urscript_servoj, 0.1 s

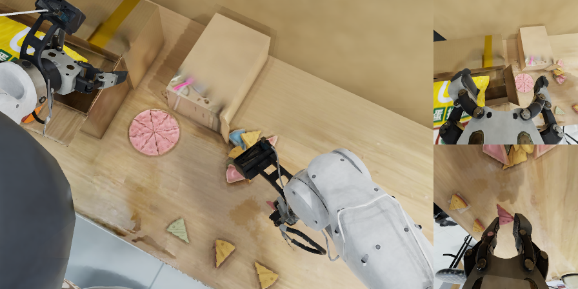R joints 3 -50 -24 -93 -12 -8 54, 420 -151 68, 8 17 -98, 92 -39 1, 29. L joints 88 -59 -82 -126 63 17 -56, 465 253 215, 82 -10 -56, -12 -99 0, 120. Camera 154 -152 965, 33 18 -93, 48 -88 0
servoj([0.0607, -0.8776, -0.4199, -1.6189, -0.2092, -0.1471, 0.9422]) # right
rq_move(193) # right
servoj([1.5303, -1.0352, -1.4379, -2.2025, 1.1034, 0.2936, -0.9704]) # left
rq_move(0) # left

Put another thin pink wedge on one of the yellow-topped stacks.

servoj([0.0594, -0.7753, -0.4392, -1.7736, -0.2182, -0.0248, 0.9455]) # right
rq_move(216) # right
